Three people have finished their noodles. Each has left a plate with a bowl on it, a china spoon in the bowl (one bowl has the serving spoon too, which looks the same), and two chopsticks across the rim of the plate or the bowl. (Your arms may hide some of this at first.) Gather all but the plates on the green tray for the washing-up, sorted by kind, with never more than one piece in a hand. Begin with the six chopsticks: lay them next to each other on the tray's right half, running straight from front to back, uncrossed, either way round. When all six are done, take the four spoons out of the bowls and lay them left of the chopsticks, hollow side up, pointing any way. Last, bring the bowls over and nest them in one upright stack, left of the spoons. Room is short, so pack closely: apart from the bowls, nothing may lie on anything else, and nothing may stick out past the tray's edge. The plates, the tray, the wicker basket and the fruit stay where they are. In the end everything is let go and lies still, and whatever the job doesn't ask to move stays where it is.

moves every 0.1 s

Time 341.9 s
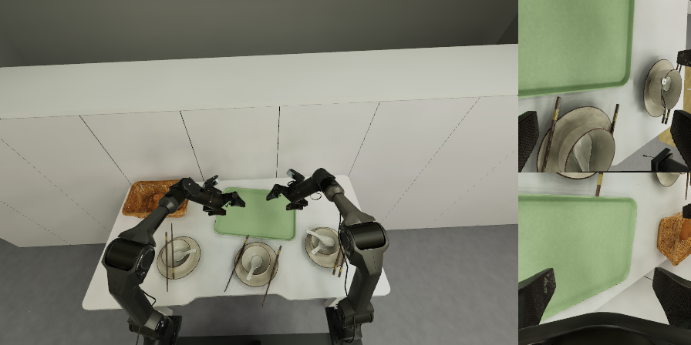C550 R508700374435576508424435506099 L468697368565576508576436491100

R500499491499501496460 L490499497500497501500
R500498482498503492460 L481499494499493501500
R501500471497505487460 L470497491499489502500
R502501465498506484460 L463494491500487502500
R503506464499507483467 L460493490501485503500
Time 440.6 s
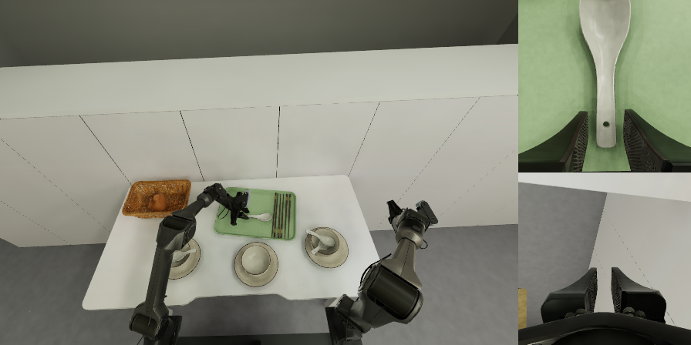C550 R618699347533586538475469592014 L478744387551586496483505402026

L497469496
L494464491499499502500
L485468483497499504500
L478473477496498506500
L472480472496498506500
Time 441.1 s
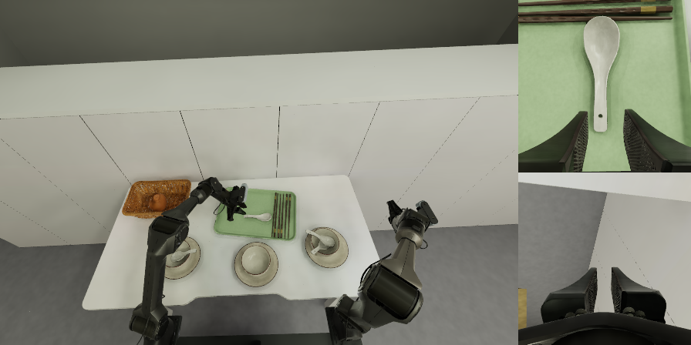C550 R618699347533586538475469592014 L474729384549587498486506401026

L469484470497497506500
L467487470497497506500
L467489472498497507500
L466491472499497507500
L466492472499497506500
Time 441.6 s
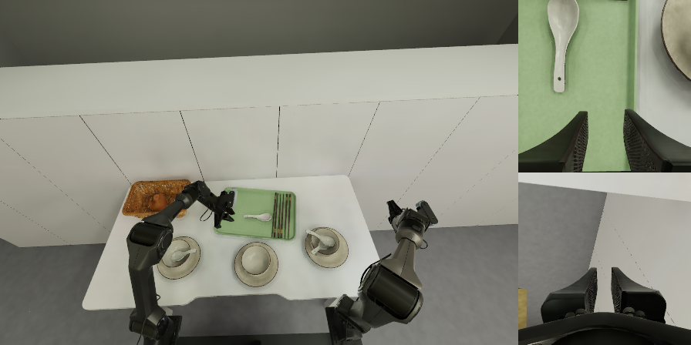C550 R618699347533586538475469592014 L462722371544590497489502401026

L466494472500496506510
L466494473500496506510
L465495473500497507505
L465496473500497507500
L465497472500497506500
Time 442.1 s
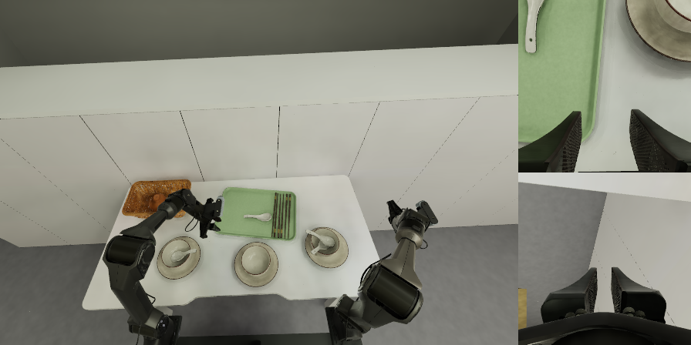C550 R618699347533586538475469592014 L449718359538593499494502400036

L465498472500496506500
L465499472500497506500
L465499472500497507500
L465500471500497507500
L465501471500497507500
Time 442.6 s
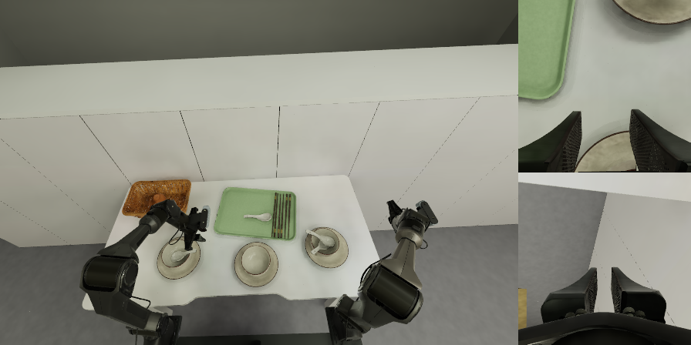C550 R618699347533586538475469592014 L436716347531595502500502400036

L475502480500499505500
L478503483500499504500
L479504483499499504500
L479505482499499504500
L483505487499500504500
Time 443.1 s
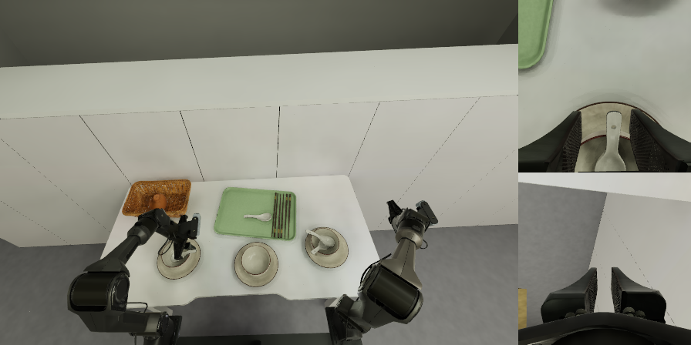C550 R618699347533586538475469592014 L428716340527596503504502400036

L489509492499501503500
L493512495
L495514496
L495514497
L496514498
